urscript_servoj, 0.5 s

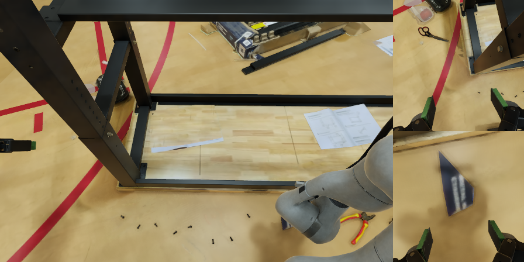R joints -32 29 9 -166 17 196 -36, 257 -429 108, -1 0 -100, -5 -100 0, 88. L joints 10 -52 24 -152 5 128 29, 351 500 588, 48 -2 -88, -2 -100 1, 88. Camera 76 -5 1118, 53 2 -85, 2 -100 -1
servoj([-0.5609, 0.5073, 0.1632, -2.9028, 0.2995, 3.4144, -0.6280]) # right
rq_move(0) # right
servoj([0.1750, -0.9057, 0.4144, -2.6476, 0.0857, 2.2358, 0.5100]) # left
rq_move(0) # left

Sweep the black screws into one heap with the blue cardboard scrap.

servoj([-0.6590, 0.7667, 0.2049, -2.7982, 0.3209, 3.5818, -0.7258]) # right
